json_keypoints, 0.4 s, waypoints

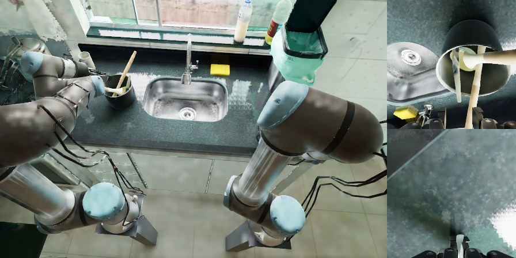R 442 -373 18, 30 -23 -93, 61 79 0, 8. L 533 436 220, 55 -44 -71, 52 85 -13, 36. Camera -167 6 968, 52 2 -85, 7 -100 2
{"right": {"points": [406.7, -345.4, 129.0, 433.9, -384.1, 17.9, 450.6, -362.3, 17.8]}, "left": {"points": [467.9, 488.4, 305.2, 547.8, 459.4, 216.1, 519.0, 412.0, 223.1]}}

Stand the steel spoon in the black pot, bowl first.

{"right": {"points": [406.5, -345.8, 158.7, 435.9, -381.6, 47.5, 448.1, -365.7, 47.4]}, "left": {"points": [372.3, 589.2, 399.4, 452.7, 560.5, 310.5, 423.6, 512.8, 317.5]}}
